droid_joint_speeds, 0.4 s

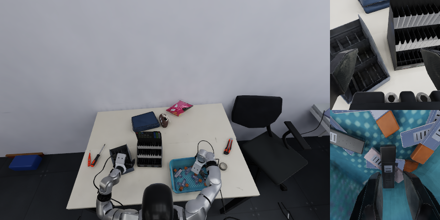R joints -70 -57 55 49 -22 -56 72, 302 -262 32, 0 0 -100, 61 79 0, 29. L joints -31 57 22 -25 -82 77 20, 335 202 169, 83 -23 -51, -26 -97 2, 84. Camera -92 -32 1077, 67 -2 -75, -7 -100 -3

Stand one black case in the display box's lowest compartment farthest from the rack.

[-0.01, 0.01, -0.01, 0.01, 0.00, 0.00, 0.01, 0.66, 0.00, 0.00, 0.00, 0.00, 0.00, 0.00, 0.00, 0.00]
